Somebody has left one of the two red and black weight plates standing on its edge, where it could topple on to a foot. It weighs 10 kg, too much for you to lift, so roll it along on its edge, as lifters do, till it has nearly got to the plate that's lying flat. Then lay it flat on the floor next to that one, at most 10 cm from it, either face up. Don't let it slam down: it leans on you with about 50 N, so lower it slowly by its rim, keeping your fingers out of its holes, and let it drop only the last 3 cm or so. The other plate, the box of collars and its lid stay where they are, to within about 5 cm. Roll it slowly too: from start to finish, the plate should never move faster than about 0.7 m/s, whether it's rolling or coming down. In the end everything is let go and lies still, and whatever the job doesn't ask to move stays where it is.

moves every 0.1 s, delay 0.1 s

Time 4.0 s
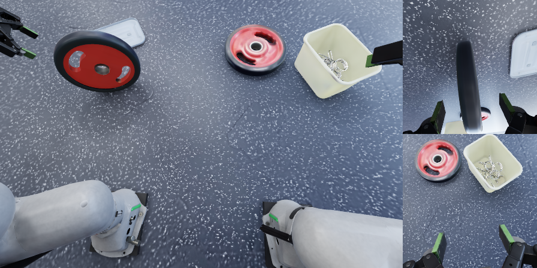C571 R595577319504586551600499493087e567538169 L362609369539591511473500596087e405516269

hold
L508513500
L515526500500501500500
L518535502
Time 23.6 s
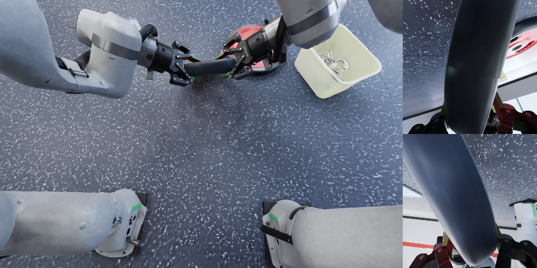C571 R510627357419557490529524407066e572518267 L496629356578561510505478597069e427512261

R498515482508500501490 L503510485509500501490
R498514484508500501490 L503510486509499501490
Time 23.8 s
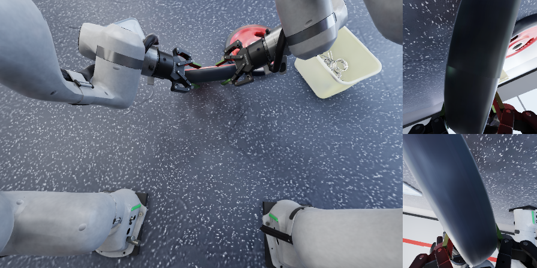C571 R511630353418558494528531409066e571517264 L496632352578561514506471596069e428512259

R498514485508500501490 L503509488509499501490
R497513487508500500490 L502508489509499501490
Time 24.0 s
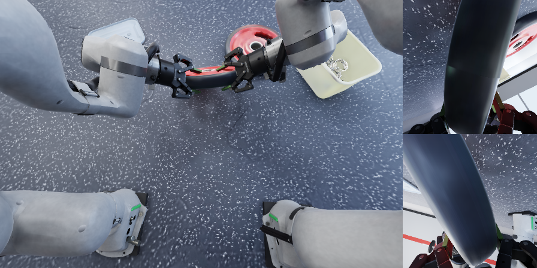C571 R511633349418557498528538412066e571516262 L496635349577561518506465593069e428512257

R497512489507500500490 L502507491509499500490
R497511490507500500490 L502506492509499500490
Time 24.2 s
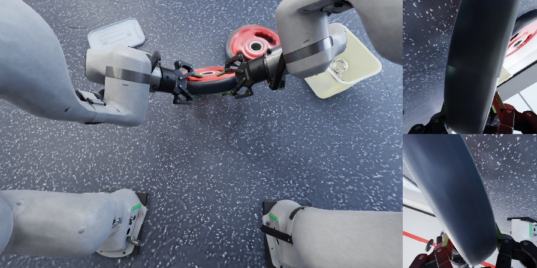C571 R511636346417556502528544414066e571515261 L497637346577561522507459591069e429511257

R497511491507501500490 L502506493509499500490
R497509492507501501490 L502505494508499500490
